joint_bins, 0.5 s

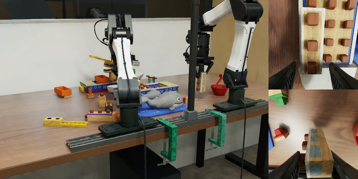R joints -2 81 57 -66 -1 -9, 225 -254 119, -1 1 -100, 12 -99 -1, 43. L joints -20 139 127 -75 15 70, 442 51 87, -4 -25 -97, -100 0 4, 53. Camera -784 651 379, 86 -46 -24, -47 -88 0

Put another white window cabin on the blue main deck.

140 149 169 121 91 151 81 130 128 148 109 128 129 142
